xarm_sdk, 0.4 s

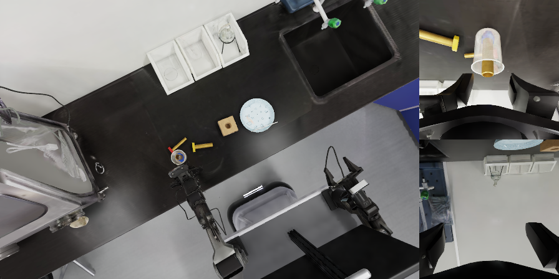R 189 -285 209, 99 10 -6, -10 99 5, 88. L 488 337 146, 62 5 -79, -7 100 0, 49. Camera 461 208 1237, 8 -4 -100, -45 -89 0
right.set_servo_cartesian([189.4, -284.9, 208.7, 143.2, 85.4, 148.9])
right.set_gripper_position(850)
left.set_servo_cartesian([488.4, 337.3, 146.0, 179.7, 38.2, -176.2])
left.set_gripper_position(470)

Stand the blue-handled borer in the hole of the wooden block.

left.set_servo_cartesian([504.3, 337.8, 141.3, 179.6, 38.3, -176.2])
left.set_gripper_position(467)
